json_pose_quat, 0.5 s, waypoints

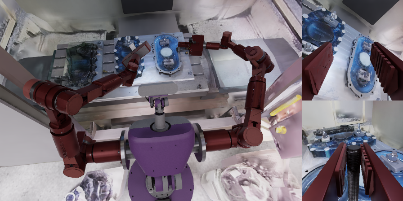R 719 -226 196, 31 94 -11, 95 -32 -6, 14. L 578 67 333, 85 -10 -52, 21 -84 50, 41. Camera -166 48 1099, 45 -3 -89, -10 -99 -2
{"right": {"position": [0.719, -0.226, 0.196], "rotation": [0.407, -0.617, -0.420, -0.526], "gripper": 0.014}, "left": {"position": [0.578, 0.067, 0.333], "rotation": [0.178, 0.842, 0.224, 0.457], "gripper": 0.041}}

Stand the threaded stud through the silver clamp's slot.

{"right": {"position": [0.770, -0.278, 0.182], "rotation": [0.354, -0.610, -0.355, -0.613], "gripper": 0.000}, "left": {"position": [0.578, 0.067, 0.332], "rotation": [0.177, 0.847, 0.222, 0.451]}}
